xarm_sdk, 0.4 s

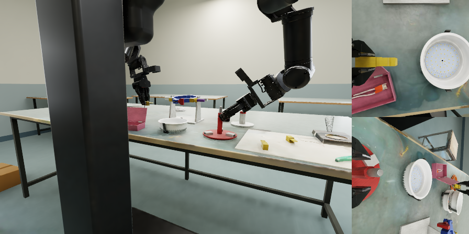R 261 -282 84, -11 81 -58, 99 14 0, 43. L 262 134 124, -1 -21 -98, -100 8 0, 16. Camera -479 -451 212, 87 47 -18, 47 -88 0
right.set_servo_cartesian([261.2, -281.6, 83.6, 179.6, -54.6, 98.4])
right.set_gripper_position(341)
left.set_servo_cartesian([262.3, 133.7, 124.0, -179.8, -12.1, -94.7])
left.set_gripper_position(125)

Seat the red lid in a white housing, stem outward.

right.set_servo_cartesian([258.5, -274.1, 78.1, 179.8, -54.7, 98.3])
right.set_gripper_position(349)
left.set_servo_cartesian([262.4, 133.7, 124.0, -179.8, -12.1, -94.8])
left.set_gripper_position(0)
